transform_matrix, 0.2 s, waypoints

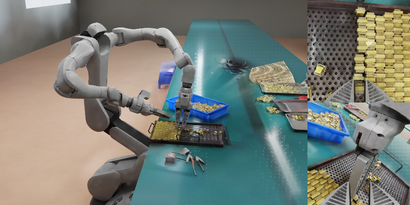R 458 -42 108, 77 48 -42, 64 -62 45, 29. L 519 -13 35, -8 -20 -98, -97 -20 12, 15. Camera 949 -1673 815, -32 88 -34, 94 34 0
right matrix: 0.040 0.638 0.769 0.458 0.617 -0.621 0.483 -0.042 0.786 0.455 -0.419 0.108; gripper: 0.029
left matrix: 0.216 -0.973 -0.079 0.519 -0.959 -0.196 -0.205 -0.013 0.184 0.120 -0.976 0.035; gripper: 0.015

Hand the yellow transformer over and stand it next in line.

right matrix: 0.044 0.638 0.769 0.458 0.615 -0.624 0.482 -0.041 0.787 0.451 -0.420 0.108; gripper: 0.030
left matrix: 0.211 -0.975 -0.073 0.521 -0.964 -0.195 -0.182 -0.014 0.163 0.109 -0.981 0.036; gripper: 0.009
